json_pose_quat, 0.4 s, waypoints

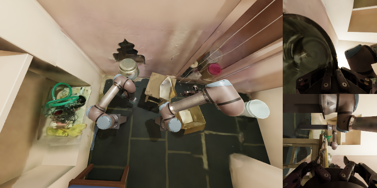R 341 -474 212, 4 100 0, 1 0 100, 88. L 550 189 136, 32 -2 95, -93 16 32, 7. Camera 71 -22 1146, 25 2 -97, 4 -100 -1
{"right": {"position": [0.341, -0.474, 0.212], "rotation": [0.013, 0.018, 0.706, 0.708], "gripper": 0.088}, "left": {"position": [0.550, 0.189, 0.136], "rotation": [0.752, 0.114, 0.117, 0.639], "gripper": 0.007}}

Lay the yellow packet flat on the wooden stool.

{"right": {"rotation": [0.013, 0.017, 0.706, 0.707]}, "left": {"position": [0.708, 0.189, 0.104], "rotation": [0.751, 0.132, 0.125, 0.635], "gripper": 0.000}}
